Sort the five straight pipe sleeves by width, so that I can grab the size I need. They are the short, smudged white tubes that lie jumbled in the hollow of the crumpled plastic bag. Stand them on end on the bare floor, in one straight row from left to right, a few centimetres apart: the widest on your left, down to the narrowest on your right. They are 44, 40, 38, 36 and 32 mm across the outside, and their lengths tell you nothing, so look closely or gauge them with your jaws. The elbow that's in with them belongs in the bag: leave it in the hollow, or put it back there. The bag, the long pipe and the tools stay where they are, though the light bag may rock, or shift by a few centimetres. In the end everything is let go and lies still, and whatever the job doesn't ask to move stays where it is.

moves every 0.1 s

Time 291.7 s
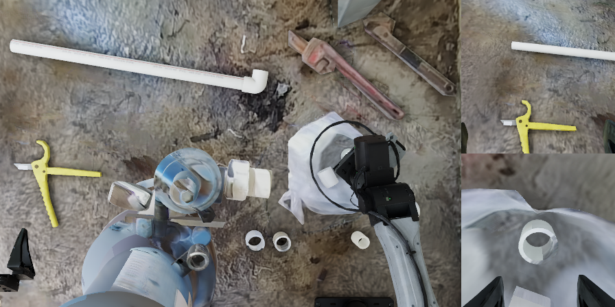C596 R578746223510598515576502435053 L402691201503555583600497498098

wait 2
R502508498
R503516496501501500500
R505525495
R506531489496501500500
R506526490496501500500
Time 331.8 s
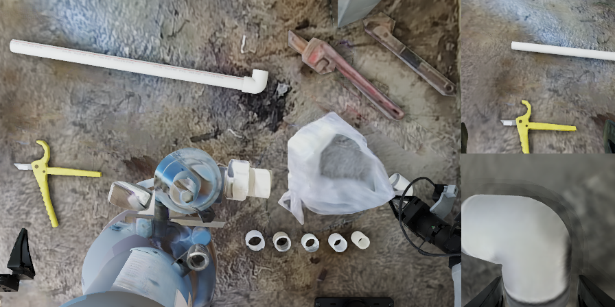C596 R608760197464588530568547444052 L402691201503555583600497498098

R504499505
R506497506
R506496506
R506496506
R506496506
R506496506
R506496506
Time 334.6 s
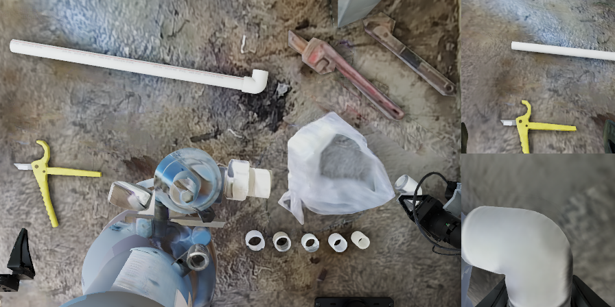C596 R611750199464589527568545442042 L402691201503555583600497498098

R505481499505499497500
R505487500504499498500
R505490501504500498500
R505491501504500498500
R504491501504500498500
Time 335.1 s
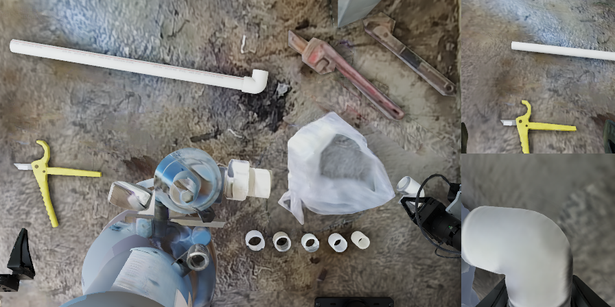C596 R611748198464589527568545442042 L402691201503555583600497498098

R504491501504500498500
R503492501504500498500
R502495501503499499500
R501498501
hold
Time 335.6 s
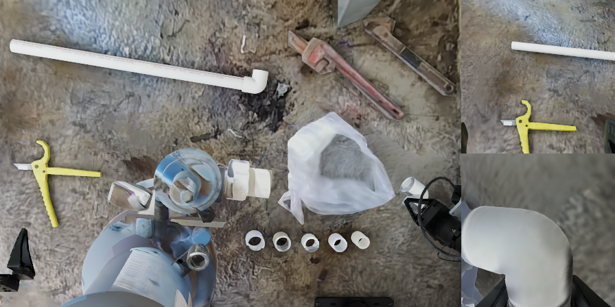C596 R612746198465589529569546444042 L402691201503555583600497498098

hold
hold
hold
hold
R496489504
R492478507499499500500
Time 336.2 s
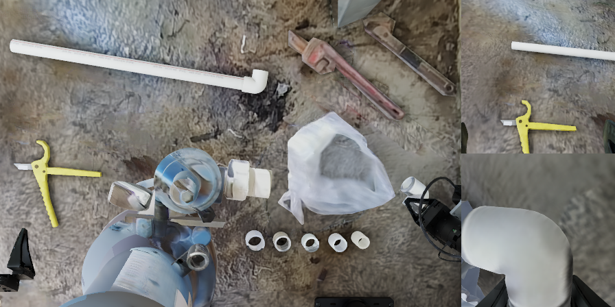C596 R612745199465589529569546444042 L402691201503555583600497498098

R485463513499498499500
R480453518500497499500
R473450522500496498500
R470451524499497498500
R466464523498497498500
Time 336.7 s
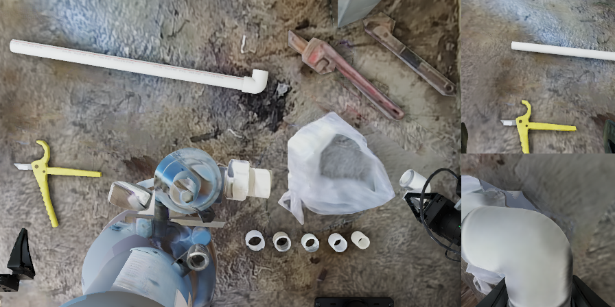C596 R602725207463588528574546451042 L402691201503555583600497498098

R466477521497498498500
R470490515495499499500
R468503514494500499500
R466514515494499499500
R467519514494499499500
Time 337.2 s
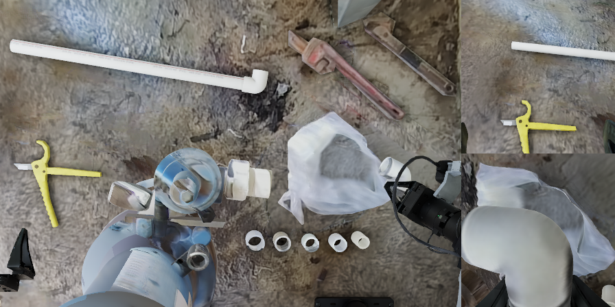C596 R587718214462588528578547458042 L402691201503555583600497498098

R469528510493500499500
R471536507493500499500
R470544503491500499500
R473552498489500499500
R475555497490501499500
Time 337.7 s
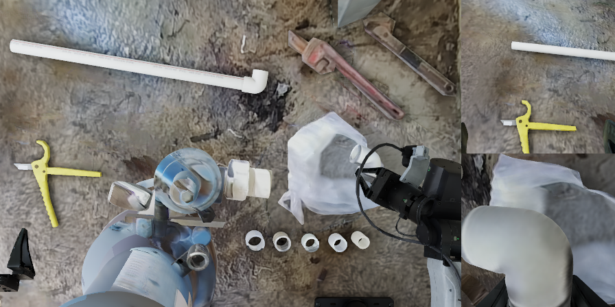C596 R575726220461588528580547463042 L402691201503555583600497498098

R480552494490501499500
R485555492490502499500
R489555491491502498500
R492552489491502498500
R495548487490501498500
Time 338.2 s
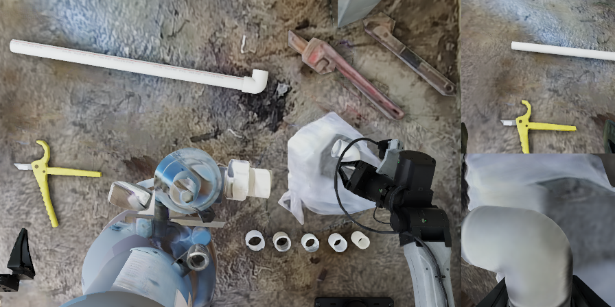C596 R570741221461588527580547463042 L402691201503555583600497498098

R497542488491501498500
R498539488492501498500
R498537487492501498500
R498531487492501498500
R498529487492501498500
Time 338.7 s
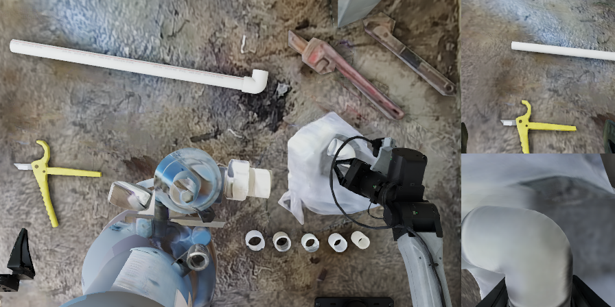C596 R570748221460588526580547462042 L402691201503555583600497498098

R498528487493501498500
R498529487493501498500
R498530486492501498500
R498528486492501498500
R498527486492501498500
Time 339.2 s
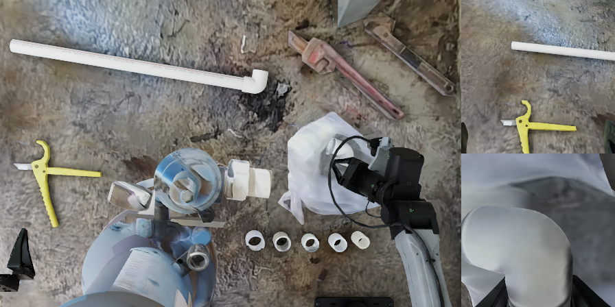C596 R570751221461588526580547462042 L402691201503555583600497498098

R498525487492501498500
R498524487492501498500
R498522487493501498500
R498521487493501498500
R498520486493501498500
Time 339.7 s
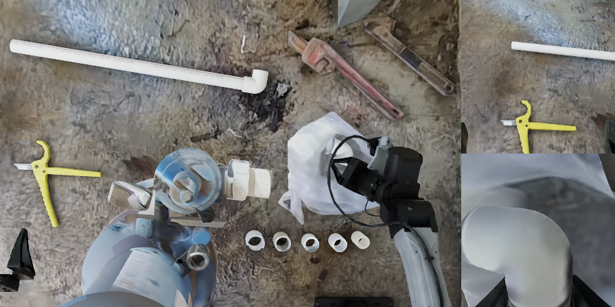C596 R570752221461588525580546462042 L402691201503555583600497498098

R498520486493501498500
R498517489494501498500
R499510494496501499500
R500504498
R500503499
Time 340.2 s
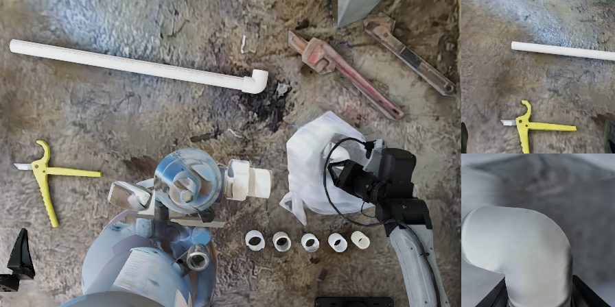C596 R570756218462590521580543459042 L402691201503555583600497498098

R499502499
R499502499
R500502499
R500502499
R500502499
R500502499
R500502499
hold
R501499498
R501496498
R501497498500500500516
R501496499500500500516
R501494501502500500510
R501494501
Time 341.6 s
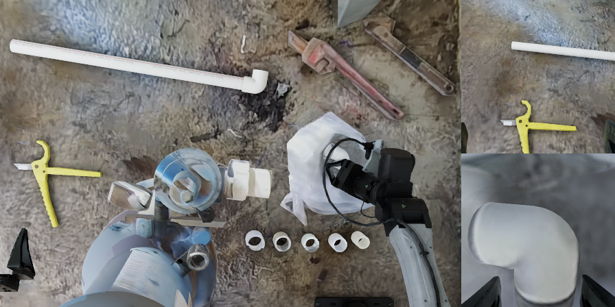C596 R570757217463591519580542458057 L402691201503555583600497498098

R501494501
R501494501
R502487501
R503481500
R506468500
R508455504505500500500
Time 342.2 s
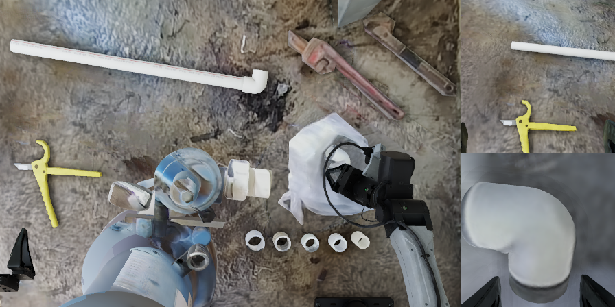C596 R570755213462592513580539455057 L402691201503555583600497498098

R510440509508500500500
R513432512510500500500
R513431512510500500500
R511434511510499500500
R509447511509499500500
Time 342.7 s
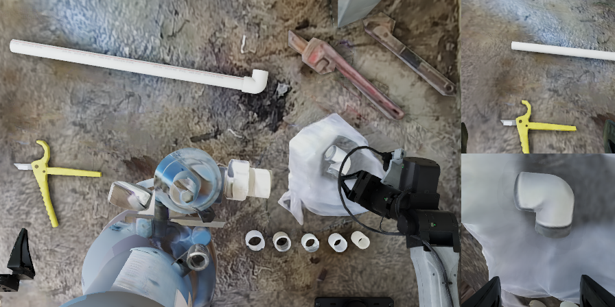C596 R573736212463592514580539455057 L402691201503555583600497498098

R507458510509499500500
R506470509508499500500
R505477507508499500500
R505479507508499500500
R504480507507500500500
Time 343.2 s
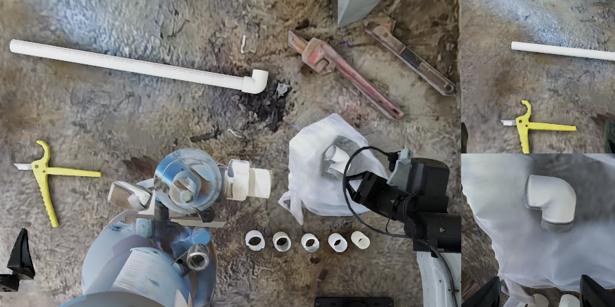C596 R573732213463592515581540456057 L402691201503555583600497498098

R504481507507500501500
R504481507507500501500
R503484506506500501500
R500489504504499501500
R499495502
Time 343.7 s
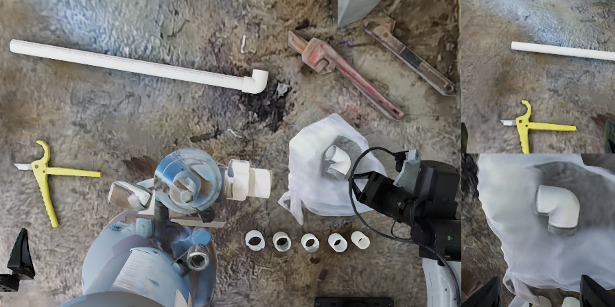C596 R574727215463590520581543459057 L402691201503555583600497498098

R499499500
hold
hold
hold
hold
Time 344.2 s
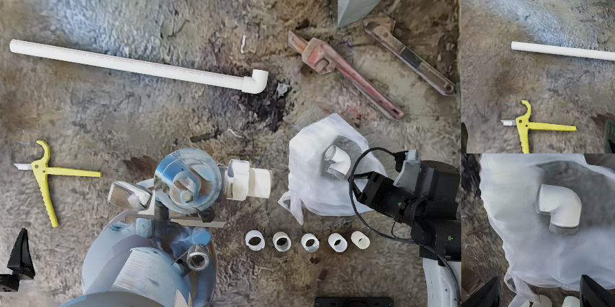C596 R574726215462590520581543459057 L402691201503555583600497498098

hold
hold
hold
hold
hold
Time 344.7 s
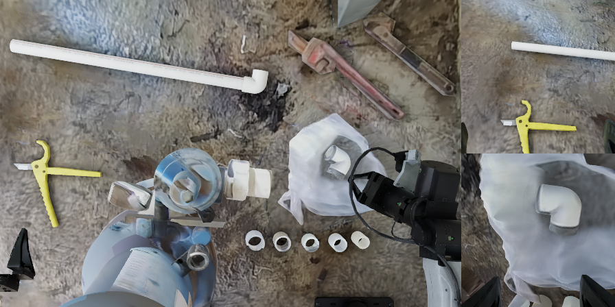C596 R574726215462590520581543459057 L402691201503555583600497498098

hold
hold
hold
hold
hold
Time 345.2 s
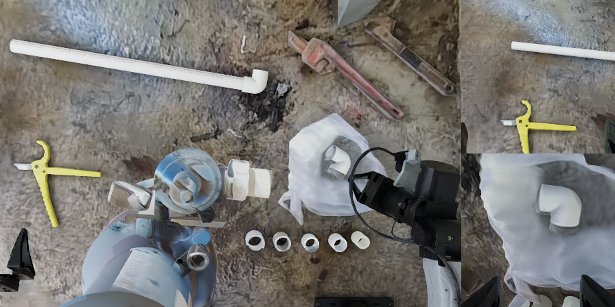C596 R574726215462590520581543459057 L402691201503555583600497498098

done
